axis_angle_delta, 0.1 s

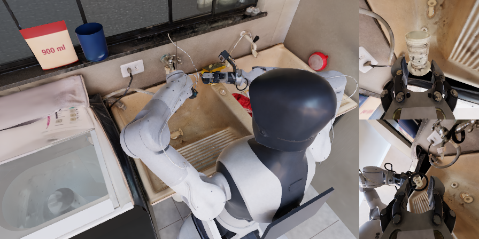R 505 -55 496, 46 89 2, 56 -27 -79, 47. L 471 153 418, 42 3 -90, -90 3 -42, 60. Camera -223 436 1261, 56 -28 -78, -44 -90 0

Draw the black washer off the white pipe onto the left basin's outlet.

right position: 1.9 -4.6 3.5; rotation: -0.86 -0.51 -0.06 7.4; gripper: 3.6
left rotation: -0.93 0.22 -0.29 0.1; gripper: 1.9
